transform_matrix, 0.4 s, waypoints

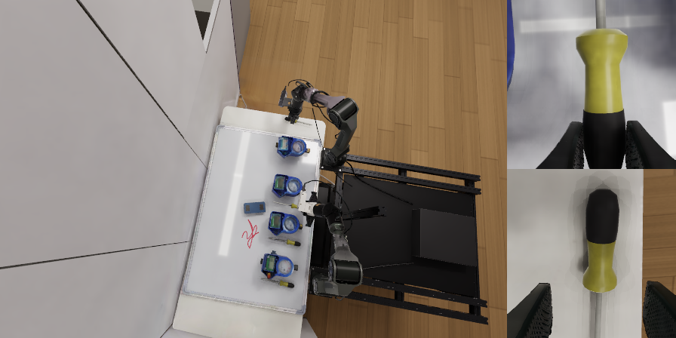R 227 -513 73, -4 2 -100, -10 -100 -1, 46. L 121 -23 75, 36 -9 -93, -5 -100 8, 21. Camera 342 119 1288, 4 -24 -97, -99 -16 0
right matrix: 0.995 -0.097 -0.036 0.227 -0.096 -0.995 0.017 -0.513 -0.037 -0.013 -0.999 0.073; gripper: 0.046
left matrix: 0.930 -0.047 0.364 0.121 -0.014 -0.996 -0.093 -0.023 0.367 0.081 -0.927 0.075; gripper: 0.021

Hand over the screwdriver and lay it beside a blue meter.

right matrix: 0.992 -0.125 -0.034 0.226 -0.125 -0.992 0.016 -0.518 -0.036 -0.012 -0.999 0.051
left matrix: 0.930 -0.047 0.364 0.121 -0.014 -0.996 -0.094 -0.022 0.367 0.082 -0.927 0.056; gripper: 0.000
